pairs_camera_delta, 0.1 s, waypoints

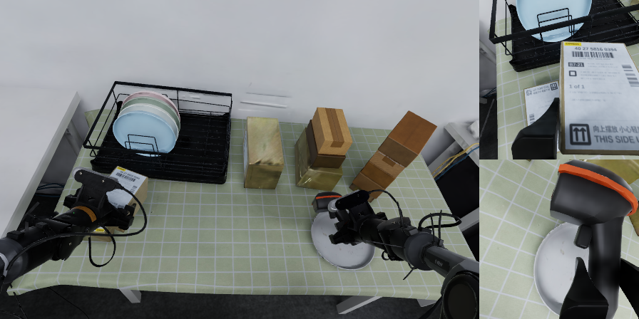R 277 168 746, -9 12 99, 92 -36 13, 39. L -293 101 673, 4 -10 99, 94 34 -1, 80. Camera 765, 11 -61 -79

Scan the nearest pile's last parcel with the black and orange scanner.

R: position x=+33 y=+37 z=+23 rotation rx=-11.1 ry=-5.3 rz=+8.4 grip=-39 | L: position x=-56 y=-9 z=-7 rotation rx=+7.4 ry=-2.1 rz=-11.7 grip=-40
